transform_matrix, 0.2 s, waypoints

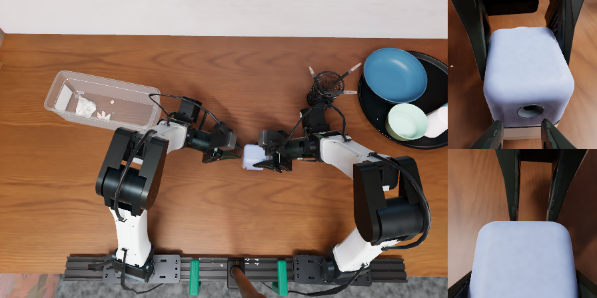R 305 -60 59, 3 82 -57, 100 -5 -2, 57. L 315 0 55, -15 -90 -40, -99 16 1, 24. Camera 32 43 895, 33 0 -94, 1 -100 1
right matrix: 0.040 0.999 0.031 0.305 0.566 -0.048 0.823 -0.060 0.823 -0.016 -0.568 0.059; gripper: 0.057
left matrix: -0.051 -0.988 -0.148 0.315 -0.398 0.156 -0.904 0.000 0.916 0.012 -0.401 0.055; gripper: 0.024

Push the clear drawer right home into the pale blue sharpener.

right matrix: 0.043 0.998 0.036 0.307 0.562 -0.054 0.825 -0.061 0.826 -0.015 -0.564 0.060; gripper: 0.016
left matrix: -0.041 -0.993 -0.109 0.320 -0.499 0.115 -0.859 0.013 0.865 0.019 -0.501 0.028
